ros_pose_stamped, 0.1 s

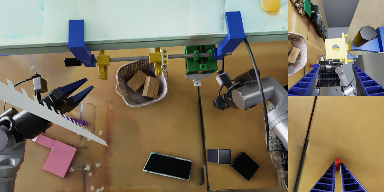R 448 -329 17, 16 6 -98, 35 -94 0, 13. L 449 179 284, 64 -77 0, 0 0 100, 76. Camera 253 2 924, 24 0 -97, 0 -100 0
right_pose: {position: {x: 0.4479, y: -0.3288, z: 0.0175}, orientation: {x: -0.981, y: -0.175, z: -0.086, w: 0.016}}
right_gripper: {position: 0.0135}
left_pose: {position: {x: 0.4487, y: 0.1792, z: 0.2844}, orientation: {x: 0.665, y: 0.238, z: 0.240, w: 0.666}}
left_gripper: {position: 0.0756}

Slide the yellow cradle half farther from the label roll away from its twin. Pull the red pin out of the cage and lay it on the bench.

right_pose: {position: {x: 0.4464, y: -0.3318, z: 0.0133}, orientation: {x: -0.981, y: -0.175, z: -0.084, w: 0.013}}
right_gripper: {position: 0.0285}
left_pose: {position: {x: 0.4486, y: 0.1793, z: 0.2843}, orientation: {x: 0.665, y: 0.238, z: 0.240, w: 0.665}}
left_gripper: {position: 0.0761}
